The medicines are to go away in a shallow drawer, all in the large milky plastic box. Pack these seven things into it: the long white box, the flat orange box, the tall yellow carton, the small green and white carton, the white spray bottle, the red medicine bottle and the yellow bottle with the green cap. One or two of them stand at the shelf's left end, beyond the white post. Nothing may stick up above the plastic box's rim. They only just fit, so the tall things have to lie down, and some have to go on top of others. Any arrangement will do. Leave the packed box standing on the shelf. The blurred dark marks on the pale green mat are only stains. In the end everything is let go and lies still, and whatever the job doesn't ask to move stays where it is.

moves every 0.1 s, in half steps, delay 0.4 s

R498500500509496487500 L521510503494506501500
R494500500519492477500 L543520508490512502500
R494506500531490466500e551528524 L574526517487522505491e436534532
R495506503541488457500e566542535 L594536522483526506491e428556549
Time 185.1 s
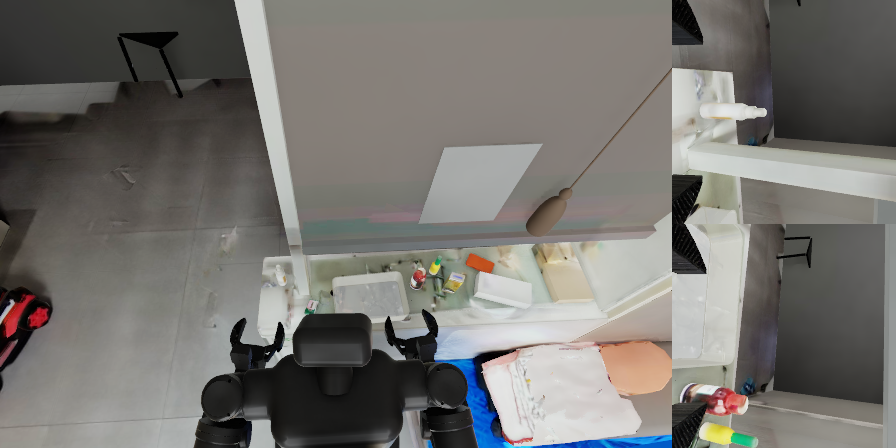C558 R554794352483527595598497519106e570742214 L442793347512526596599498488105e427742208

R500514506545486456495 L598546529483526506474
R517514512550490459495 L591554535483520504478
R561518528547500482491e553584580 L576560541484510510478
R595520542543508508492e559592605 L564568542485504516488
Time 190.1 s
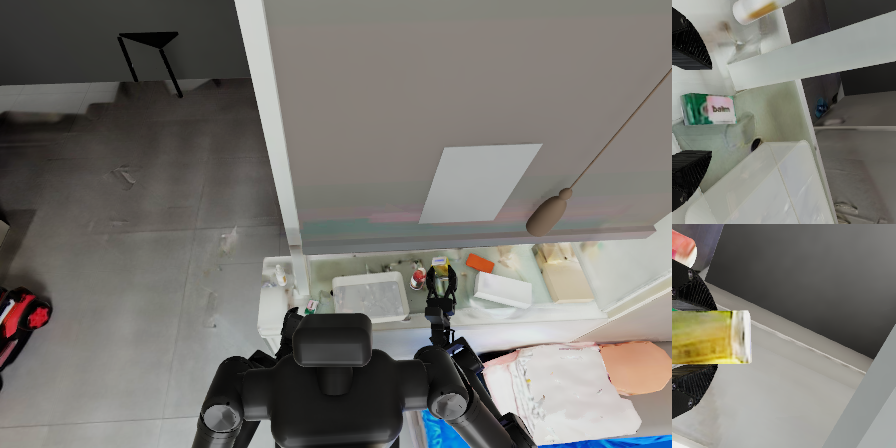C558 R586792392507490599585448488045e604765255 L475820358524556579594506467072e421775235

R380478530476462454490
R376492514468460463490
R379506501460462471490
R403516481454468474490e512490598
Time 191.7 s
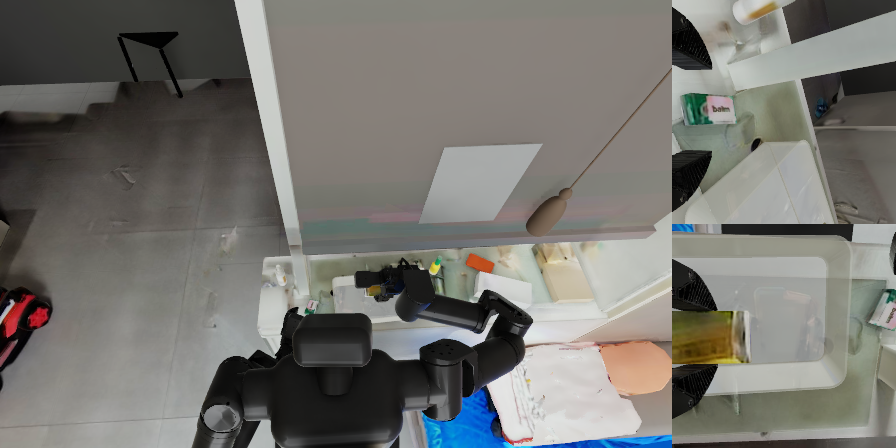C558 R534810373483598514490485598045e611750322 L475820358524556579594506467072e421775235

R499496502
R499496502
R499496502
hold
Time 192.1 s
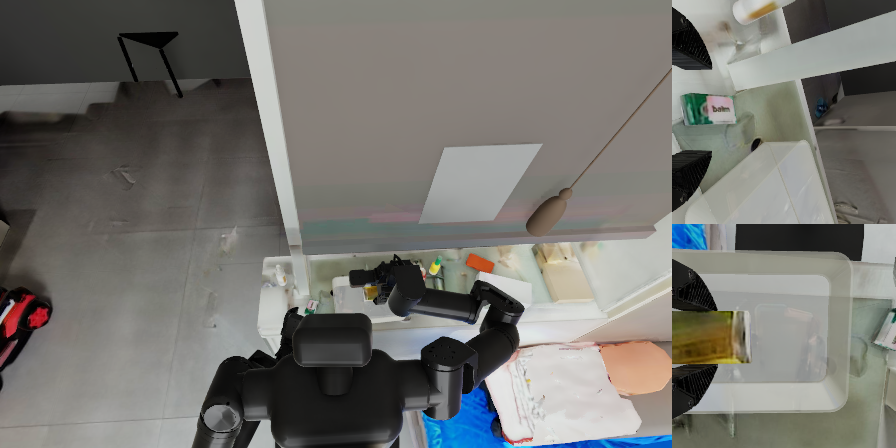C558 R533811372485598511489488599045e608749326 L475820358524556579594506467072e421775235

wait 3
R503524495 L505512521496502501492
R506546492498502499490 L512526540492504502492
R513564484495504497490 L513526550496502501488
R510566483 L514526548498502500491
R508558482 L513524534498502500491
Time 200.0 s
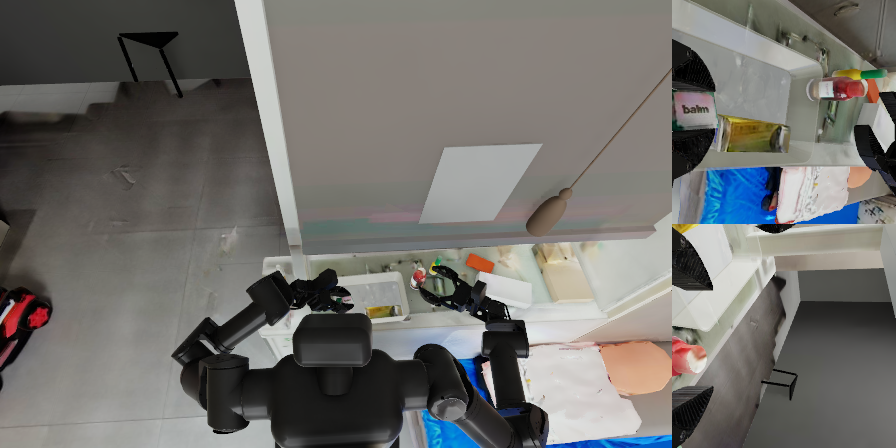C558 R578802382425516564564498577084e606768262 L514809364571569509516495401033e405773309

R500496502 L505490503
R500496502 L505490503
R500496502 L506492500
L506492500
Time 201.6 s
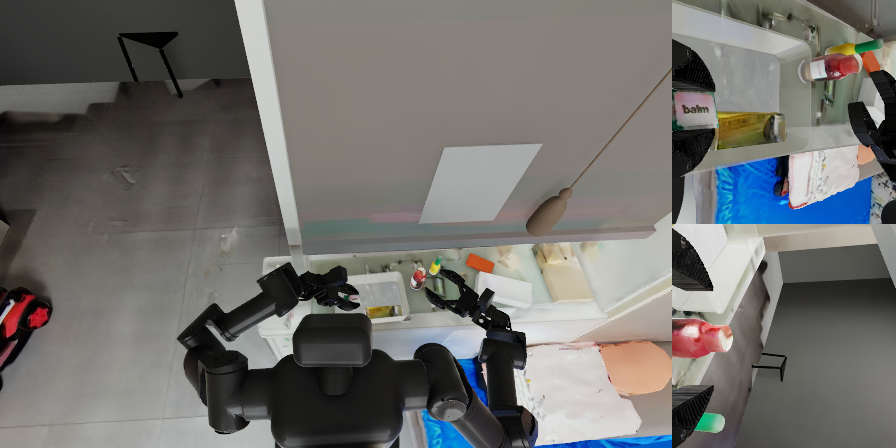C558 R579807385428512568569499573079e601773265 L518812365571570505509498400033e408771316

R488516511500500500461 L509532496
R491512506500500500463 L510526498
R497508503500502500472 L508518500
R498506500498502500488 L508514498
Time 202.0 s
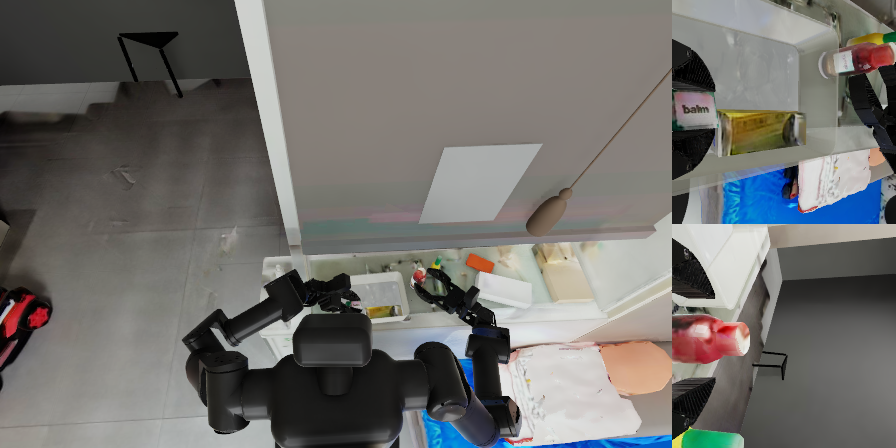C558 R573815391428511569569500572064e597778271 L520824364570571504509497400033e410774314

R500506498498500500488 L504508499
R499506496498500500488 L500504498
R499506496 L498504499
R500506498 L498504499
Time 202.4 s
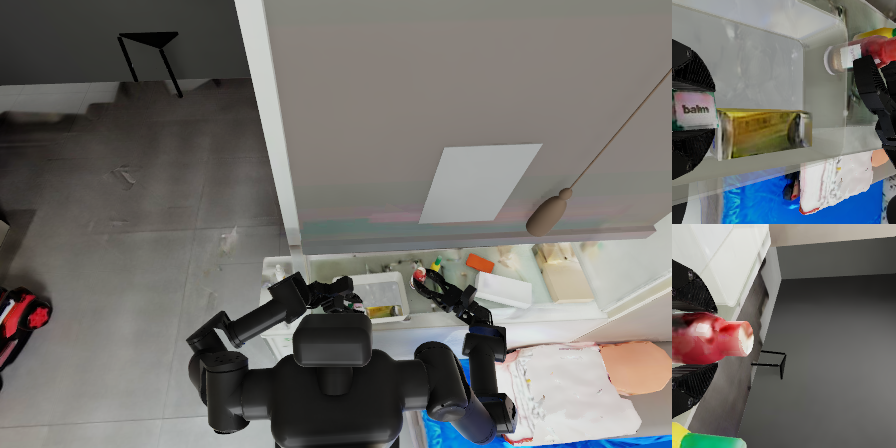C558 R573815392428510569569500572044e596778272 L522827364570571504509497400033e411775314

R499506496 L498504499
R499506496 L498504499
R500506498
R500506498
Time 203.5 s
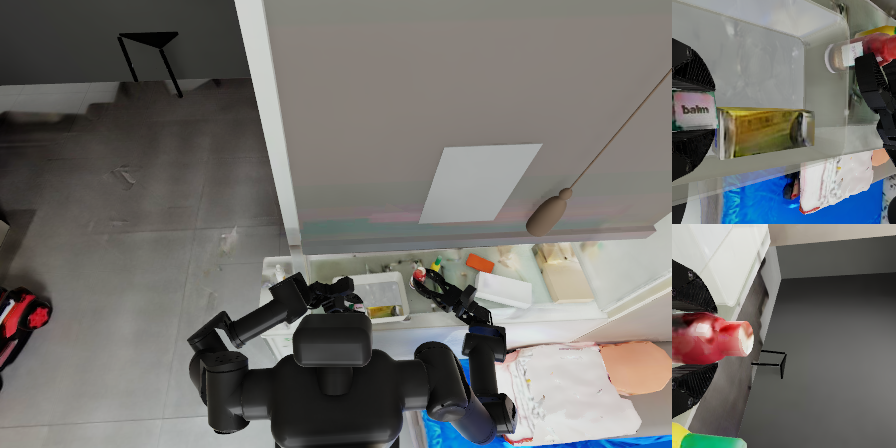C558 R573815392428510569569500572044e596778272 L522828364570571504509496400039e412775314

R500506498 L502480500
R500506498 L502464500
R500504498 L503458514506498499500
R500504498 L503462522508494498500
R500506498 L505476536510490498462
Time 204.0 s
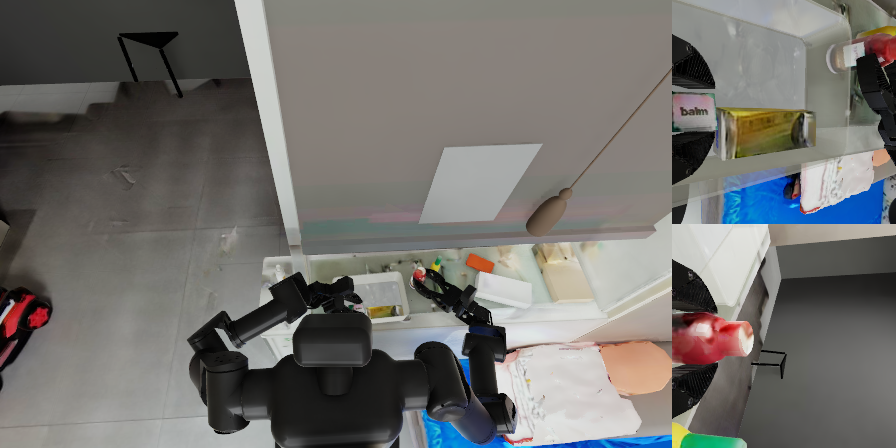C558 R573815392428510569569500572044e596778272 L521827364570572503509496400039e412775314

R500506498 L505490546511488495462
R500504498 L502502549511488495473
R500504498 L502504549512488497492
R500506498 L503522528506492499500
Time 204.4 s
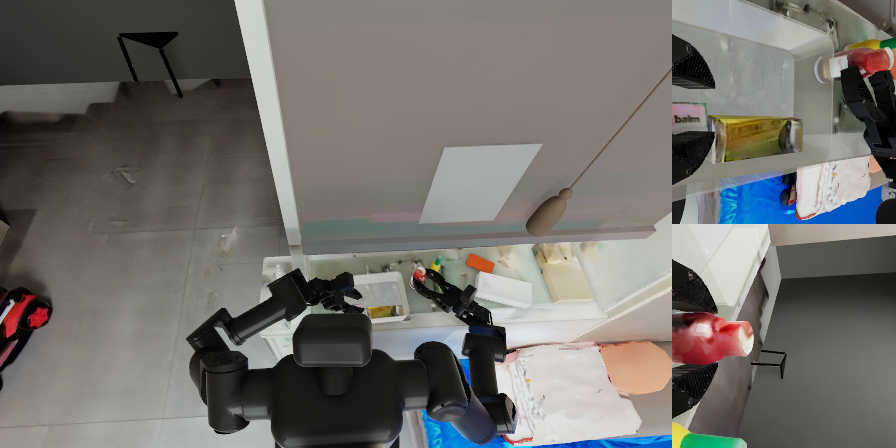C558 R573815392428510569569500572044e596778272 L522820370570570511514502401018e412774315

R500506498 L501542506
R500504498 L500544484
R500504498 L502530468
R500506498 L504514458
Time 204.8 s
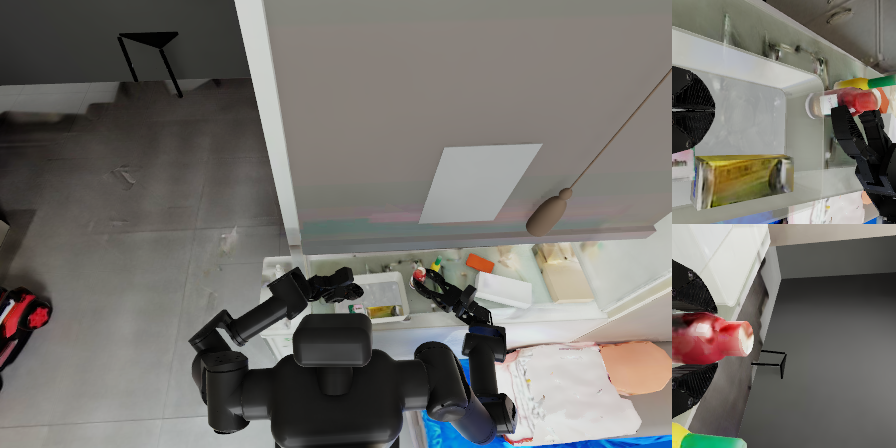C558 R573815392428510569569500572044e596778272 L522821378571568520521508402000e413776313

R500506498 L505504453
R500504498 L504502460
R500504498 L504502468
R500506498 L502502483
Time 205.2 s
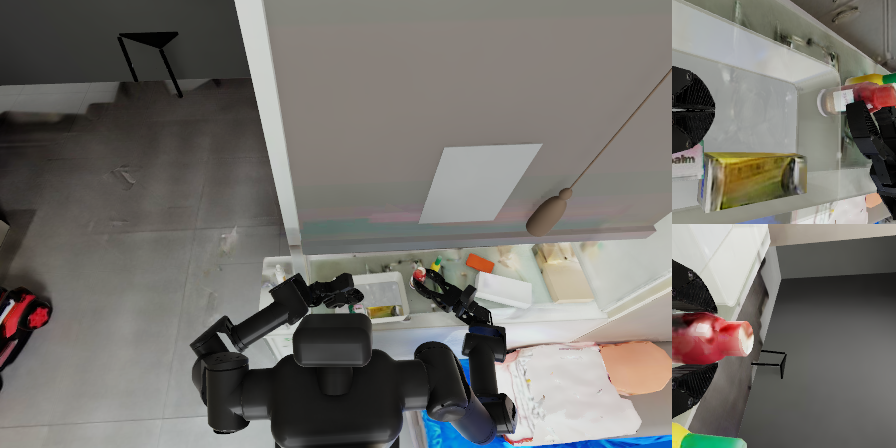C558 R573815392428510569569500572044e596778272 L522827373570568520521507403000e413778310

R500506498 L500502494
R500504498
R500504498
R500506498
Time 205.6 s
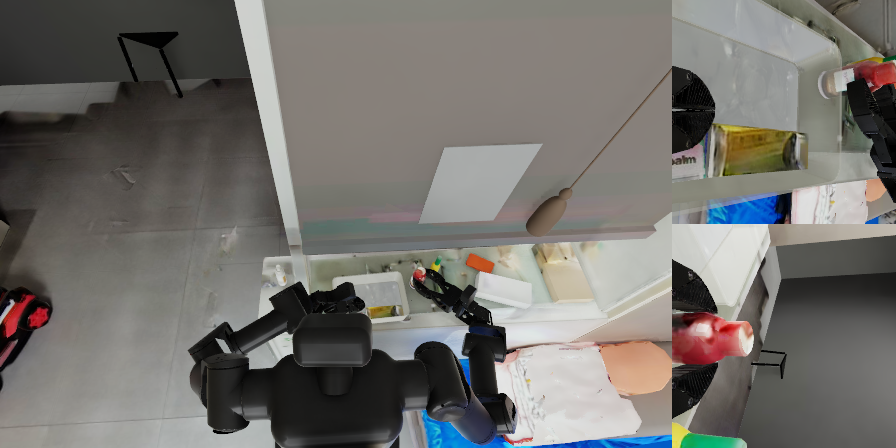C558 R573815392428510569569500572044e596778272 L523827367570568520521507402000e412779307

R500504498
R500504498
R500506498
R500506498
R500504498
R500504498
R500506498 L499484502
R500504498 L500468506
R496480493503496495490 L501432514
R493456489506494490490 L503408520
R483438490520486472490 L484392510505506495514
R468432489533476457490 L460390498507510494506
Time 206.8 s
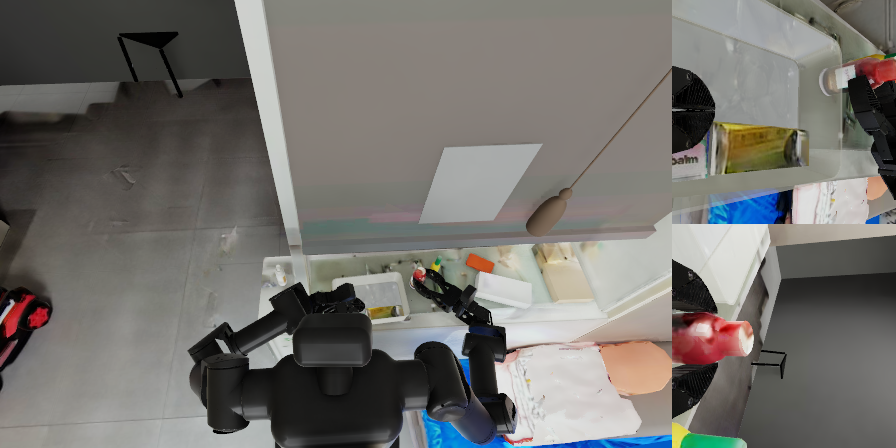C558 R572815391428511569569500572044e597777271 L522824367570569519521506402000e412778308

R462438489538472453490 L419428481509512494512
R460444489538472453490 L398460463508516492509
R454452489538470455490 L378488456505514497520
R450452488540468455490 L379486462507510496515
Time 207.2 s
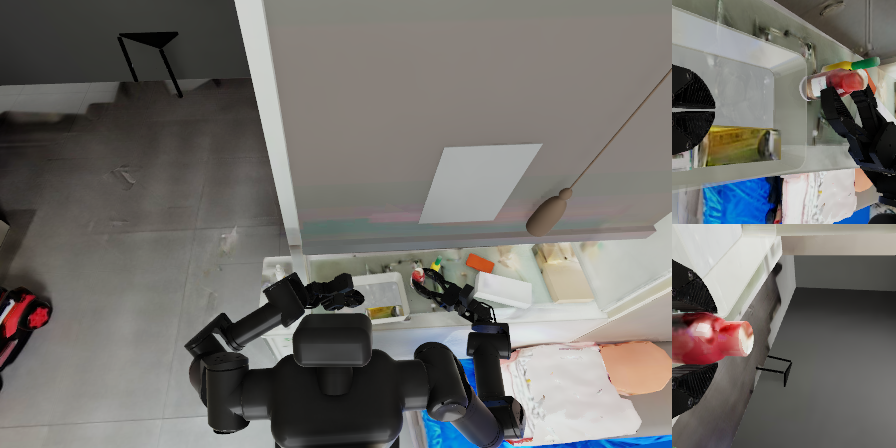C558 R569808388424518563559480578044e601775269 L518807366572568517517507402006e406773309

R441458486541468457490 L376490475506504499522
R429458480541466459490 L372494482504498501516
R410474469539458466490 L372500507502492501523
R393486461538452472490 L373510527499486502516e459406459
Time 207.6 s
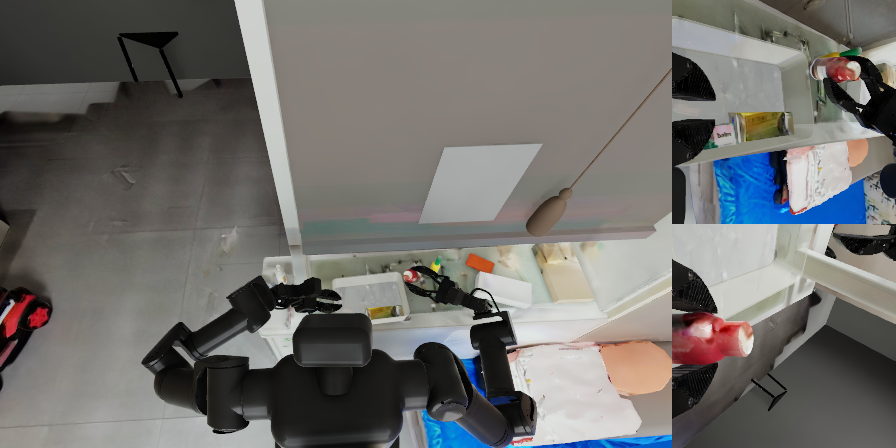C558 R560802385420531551528444578044e606771271 L496801358577563513507512401023e385759296

R391500461537450476490 L381520552496484499523e482450476
R392504463534446479490 L389526567494484493516
R404510470532444480490 L396532579494482491516
R414510476533444482490 L402534586493482489510
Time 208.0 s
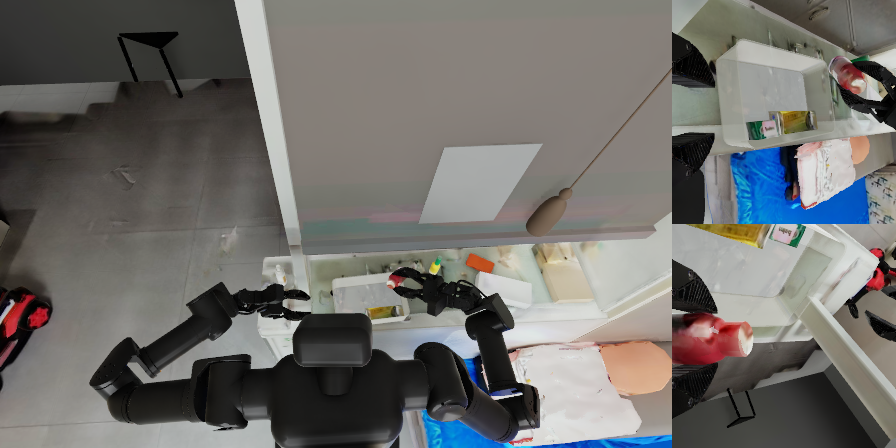C558 R540800376417543535484421559044e607770278 L467801360576562517512512402051e372741283

R424510484531444482490 L415530591493484487506
R429506487529446483490 L420530594493484487500
R449500494523460486490 L443518576497488488500
R463494499517472492490 L458512556498490492500
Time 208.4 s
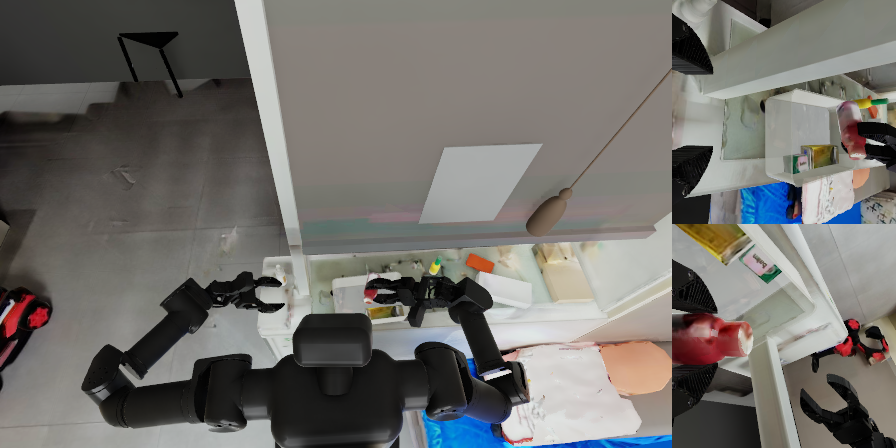C558 R523805369415550514455416532044e605772291 L449807372578559521522506403068e372742282

R482494502509486496490 L481504530499494496500
R491490504504496501490 L495498514
R499490502 L501496506
R499490502 L503498503
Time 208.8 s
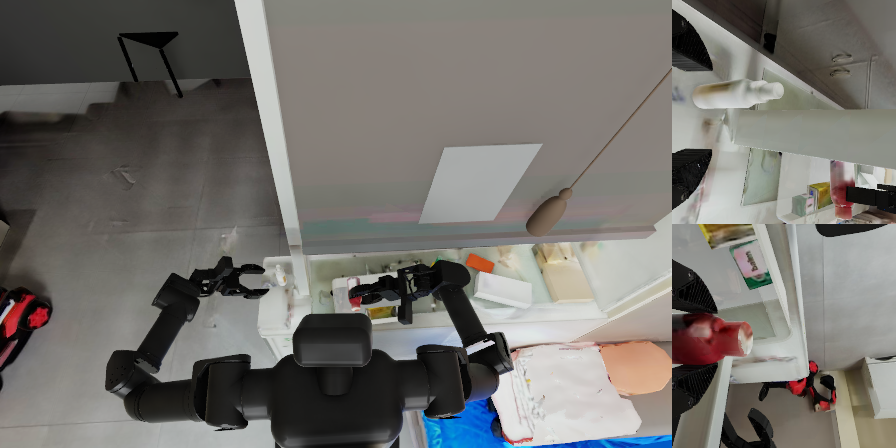C558 R512808366420560496440420503044e600772306 L436812387580554525531500405070e377753287

R499490502 L502498501
R499490502 L502498501
R499492502
R499494502
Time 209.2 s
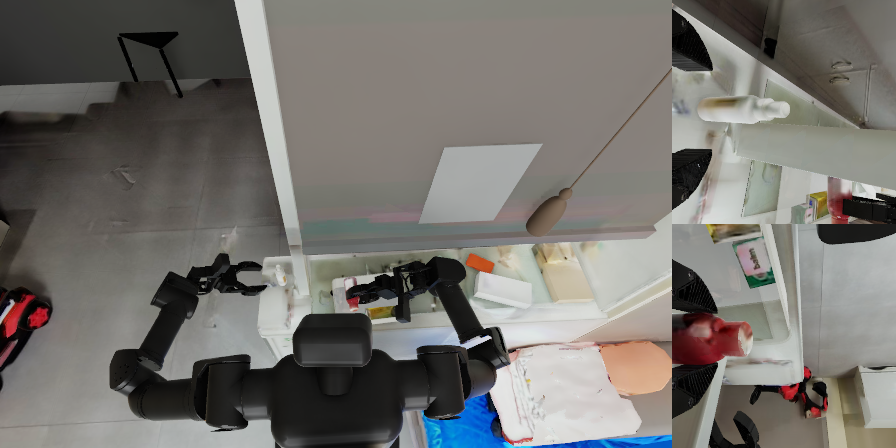C558 R512808366420560496440420502044e599772308 L435812388580554526531500405070e378754288

R498496500
hold
hold
hold
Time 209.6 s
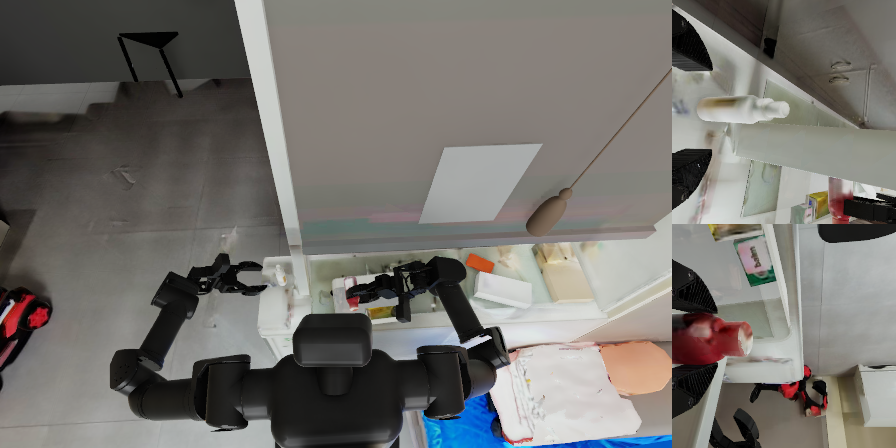C558 R512807367420559496441420501044e599772308 L435812388580554526531500405070e378754288

hold
R497524505508498490490
R494548508516498482490
R478558501509500487490
R468564496
R473556492
R480544495e492506500
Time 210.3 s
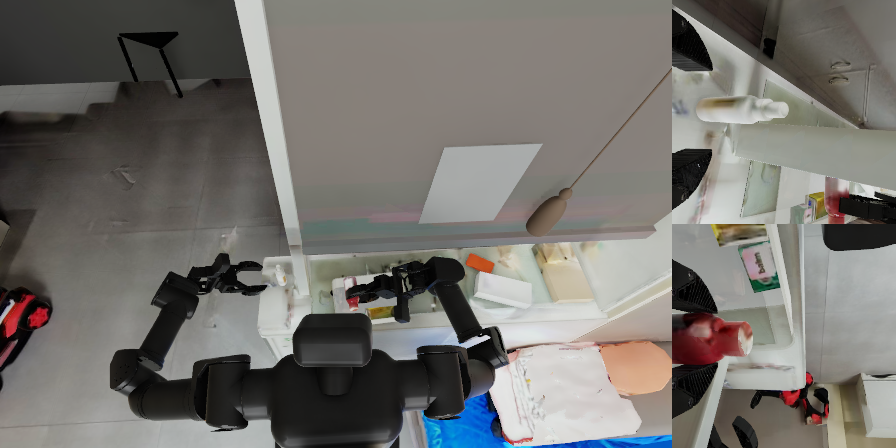C558 R511812368424565499435424496044e597774308 L436812388580554526531500405070e378754288

R487532497e502498501
R495528497
R496520499
R496514499
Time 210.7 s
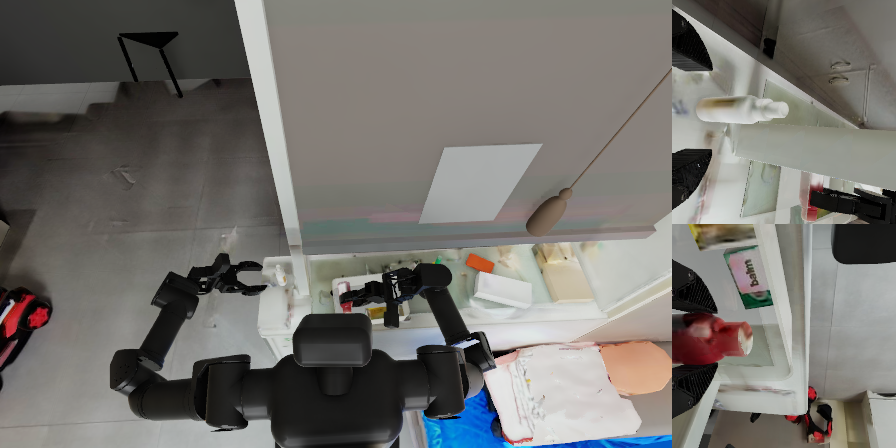C558 R505823367424566500435425495044e591778307 L436812388580554526531500405070e378754288

R498510499e507494502
R500506498e509494502
R504504499
hold
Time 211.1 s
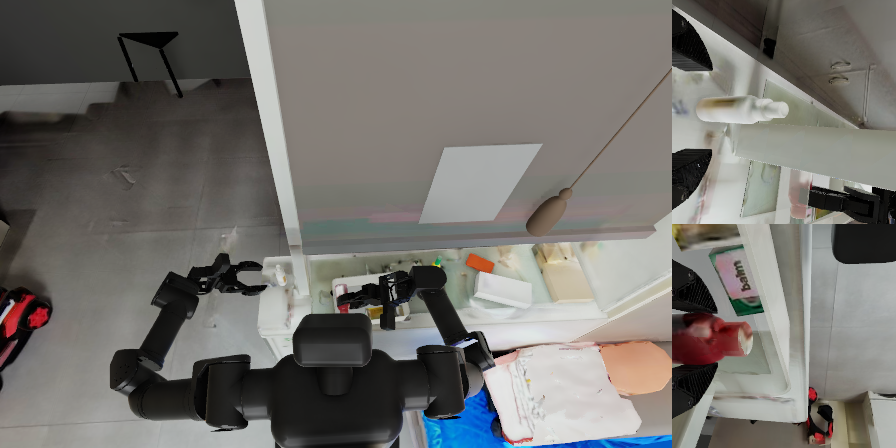C558 R504826367425566500434425496044e591778307 L436812388580554526531500405070e378754288

hold
hold
hold
hold
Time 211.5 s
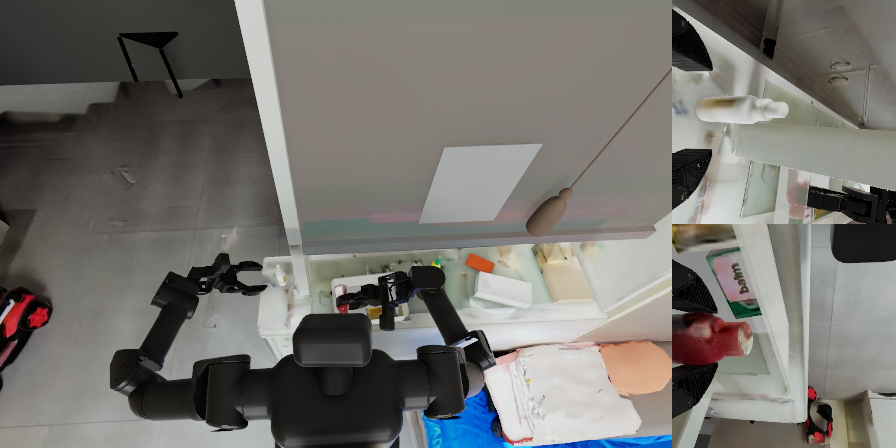C558 R504827367425566500434425496044e592778307 L436812388580554526531500405070e378754288

hold
R500500500502500500514
R500500500502500500506
hold
R501504498
R501504498
hold
R512490499
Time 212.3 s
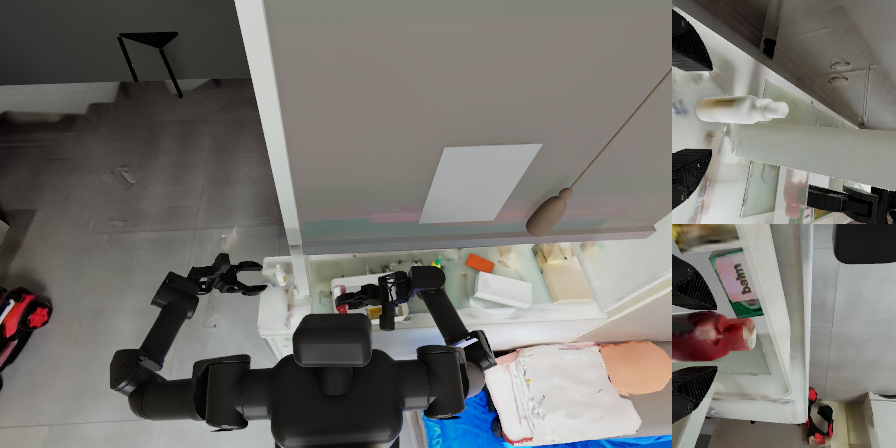C558 R503826367425566500434425495051e592777307 L436812388580554526531500405070e378754288

R524478498
R546450501
R562430501
R586426514505508495500e579442485
R601426524506518492500e585434469
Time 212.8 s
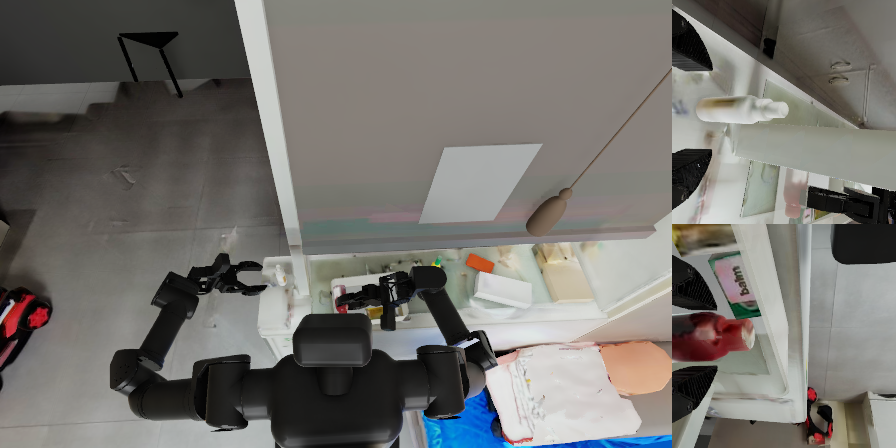C558 R506824367425566500434425496050e595775307 L436812388580554526531500405070e378754288

R614452536511538485508
R621476548513556478508
R624488541509560479514
R625490539508560482510
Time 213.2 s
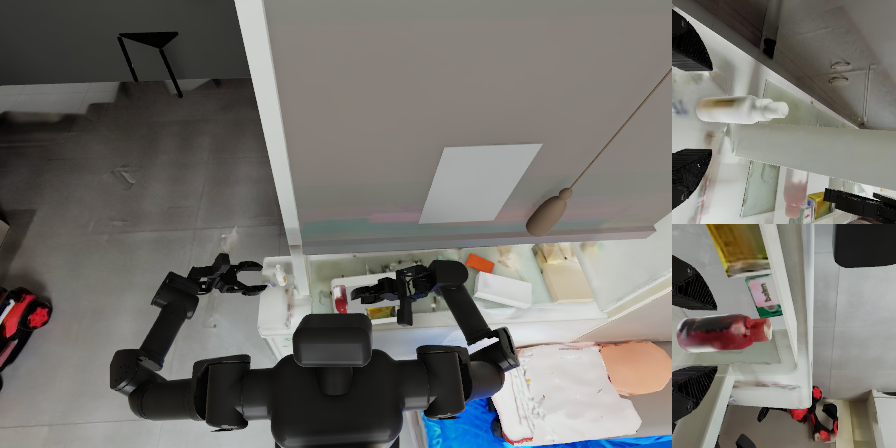C558 R522809369426567506433426499050e607767301 L436812388580554526531500405070e378754288

R627494537502560485515
R626494535497560488511
R629498530488558493515
R628500524484556500510
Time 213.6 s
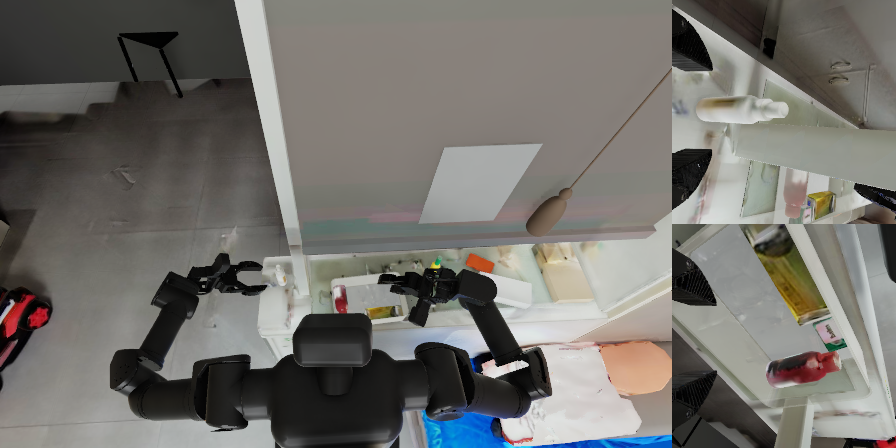C558 R551805381451576543428437529065e615761284 L436812388580554526531500405070e378754288

R630508519473554509515e511486501
R628514509465550517511e521474519
R637514503462548520515
R634512502463546524510
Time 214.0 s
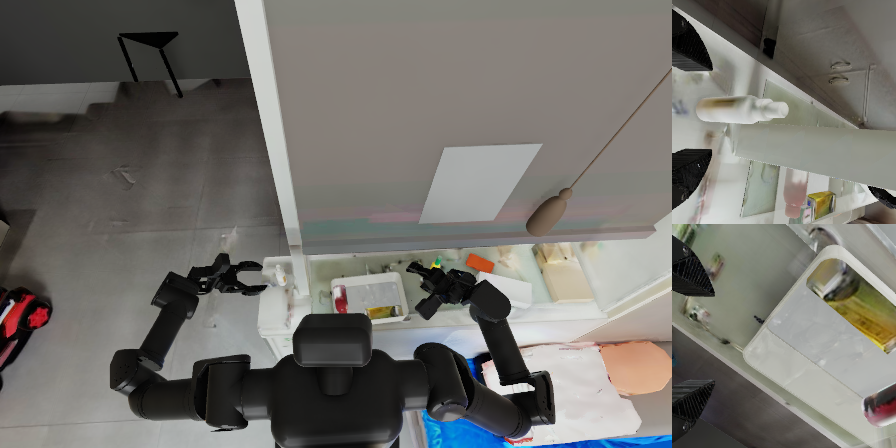C558 R575805387472582551441444558079e615761276 L436812388580554526531500405070e378754288

R638510501468544522515
R638510499472542519511
R637508495477540516508
R637504495483538513500
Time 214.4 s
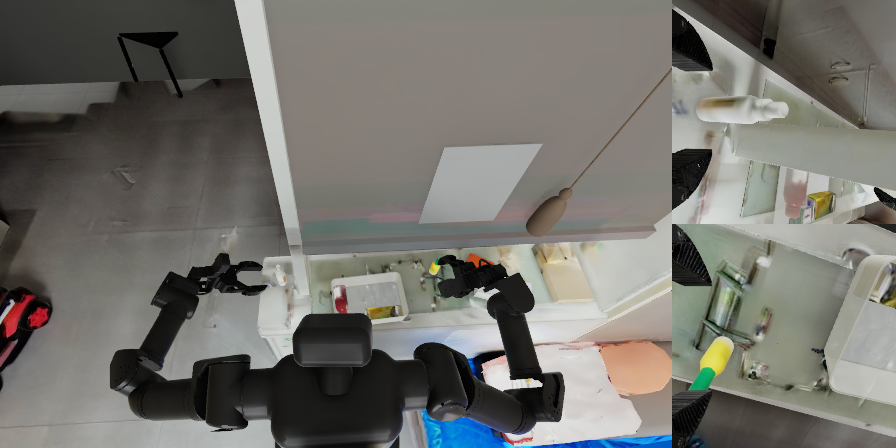C558 R604809386473590533479461590096e619757281 L436812388580554526531500405070e378754288

R634504491486536512500e519460534
R630500491490534509500e518458539
R601500491493526504500
R569498495497518503500
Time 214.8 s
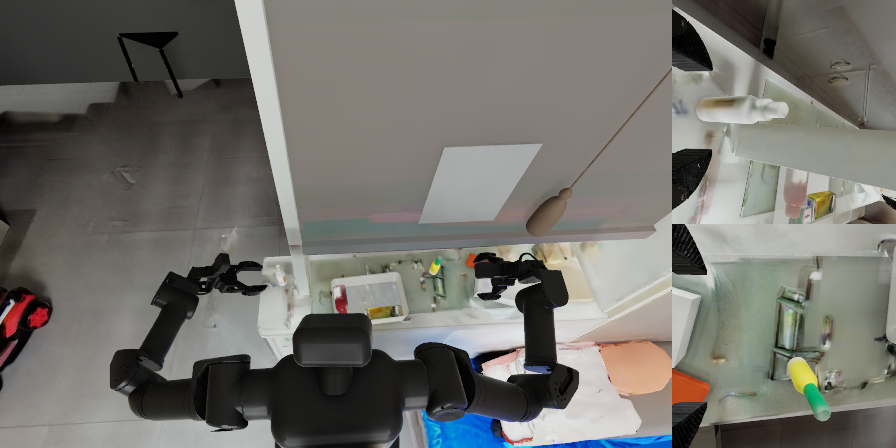C558 R632811384471592526509475596106e622750288 L436812388580554526531500405070e378754288

R533498498500508502500
R511496501
hold
hold
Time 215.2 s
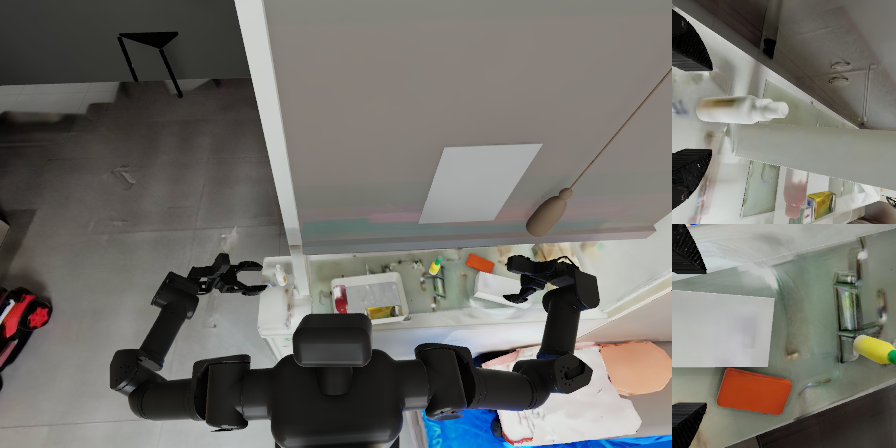C558 R650812383472592526525481595106e624746293 L436812388580554526531500405070e378754288

hold
R499524502491502498500
R496550501481502499500
R490558500477500499500
R489552505479500499500
R490538509485500499500
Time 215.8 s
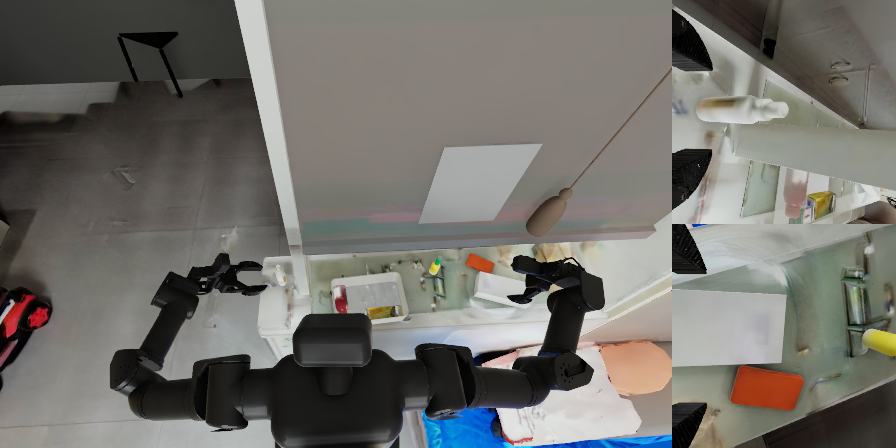C558 R651813382473593525527482595106e623746297 L436812388580554526531500405070e378754288

R490528509490500500500
R495516505494500501466
R495508505496500501466
R499502502498500500471
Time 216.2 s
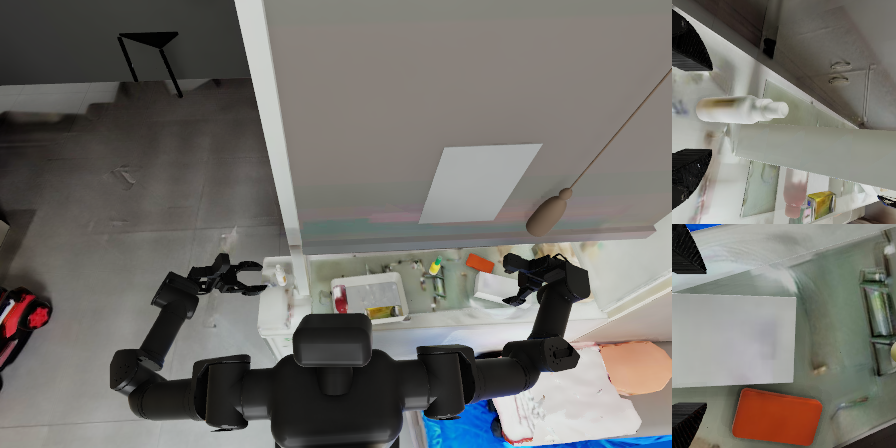C558 R650825382474596510527498596106e620747307 L436812388580554526531500405070e378754288

R497502503500500500485
R498502500500500500488
R498502500500500500487
R498502500500500500487
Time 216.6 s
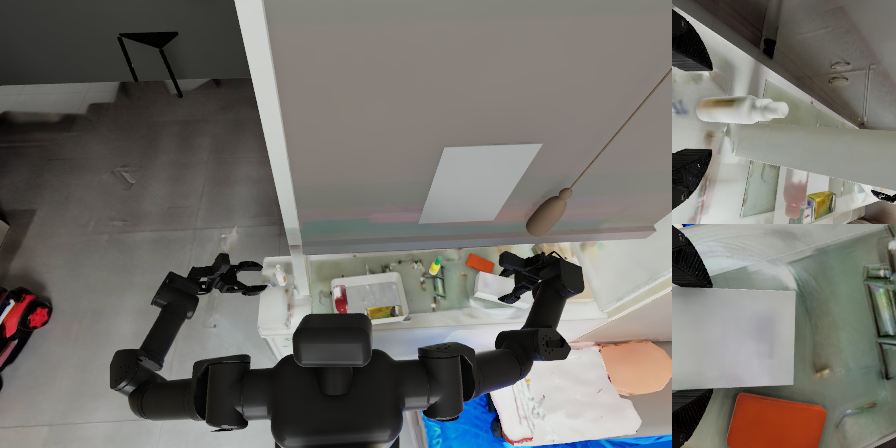C558 R649827382474596507527500596085e618747312 L436812388580554526531500405070e378754288

hold
R490480494502498501490
R481458490503494503490
R445456485506482509490
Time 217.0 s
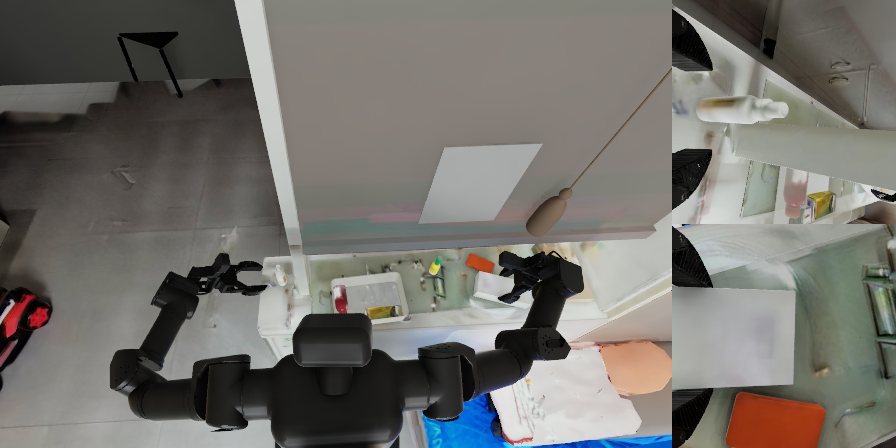C558 R649826383473596508527500596085e619747309 L436812388580554526531500405070e378754288

R403464485512472516490
R384476481512470514490
R383476484511474510490e520484437
R380472489510478506490e519476446
R382472482504480501490
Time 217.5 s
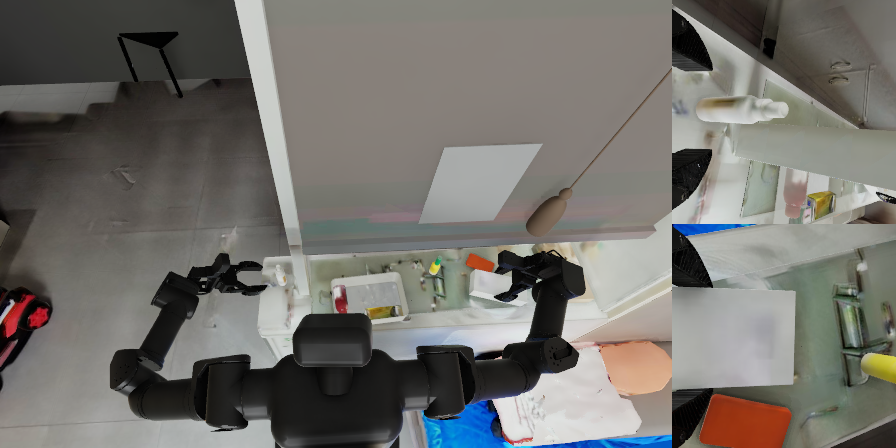C558 R637819381465593510516496599085e622747301 L436812388580554526531500405070e378754288

R377470485504484499490
R376466492505488497490
R374466492507490494490
R374466492504492493490
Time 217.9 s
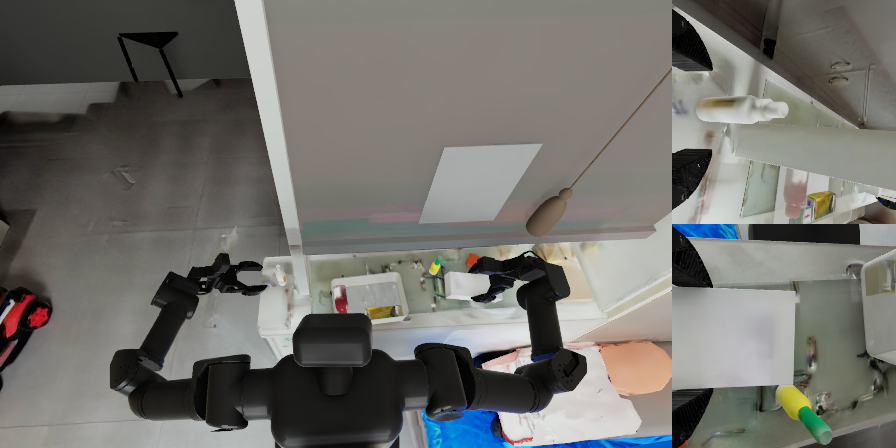C558 R612814379459591510502490599085e624746289 L436812388580554526531500405070e378754288

R372468493504494491490e508482515
R373468496506494490490e508476533
R371472495508492490490
R371476497508494492490
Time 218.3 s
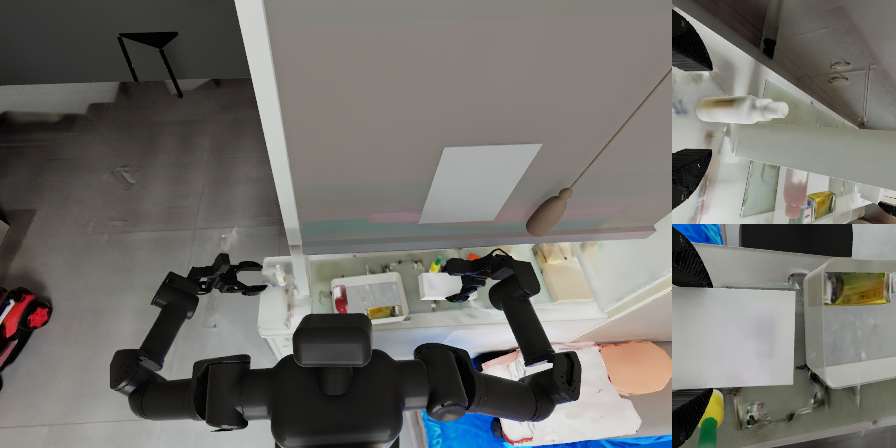C558 R587808377462592510496488599085e625746287 L436812388580554526531500405070e378754288

R368480500511494493490
R365484503513494495490
R363492503512492497490
R367498504512490499490
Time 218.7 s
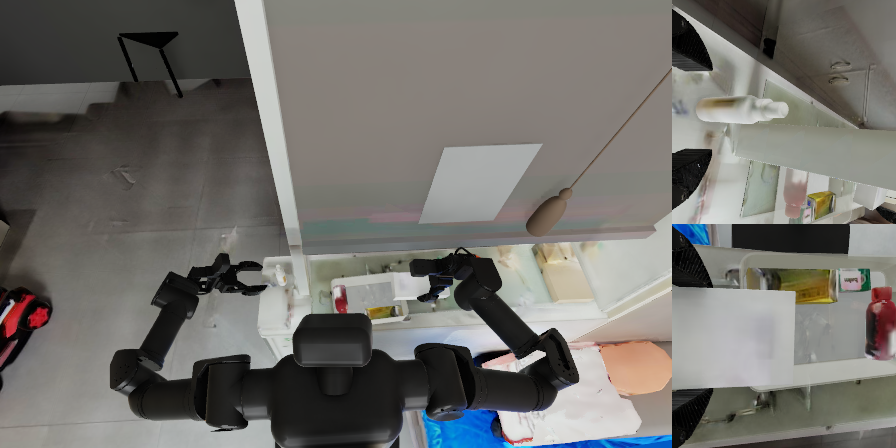C558 R560803376469594514494483598085e622748297 L436812388580554526531500405070e378754288

R400502502510492500490
R430504499506494500490
R467500502
R488498503
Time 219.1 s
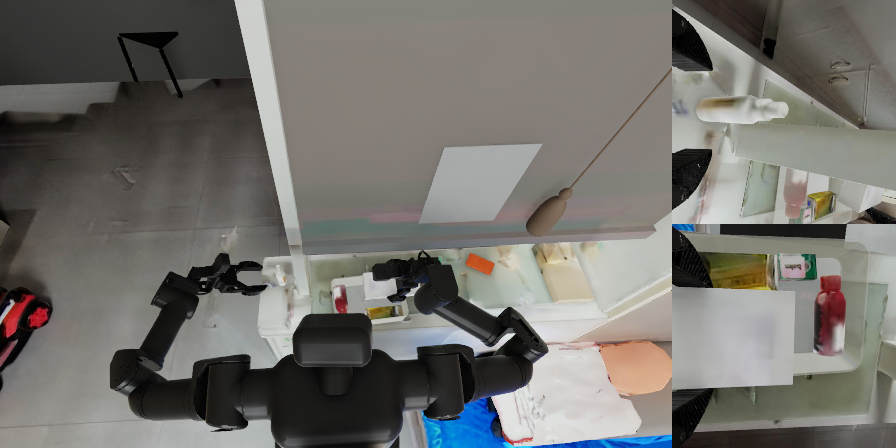C558 R535803377472594521490475596085e613756310 L436812388580554526531500405070e378754288

R501496504
R501496504
R501496504
R501496504
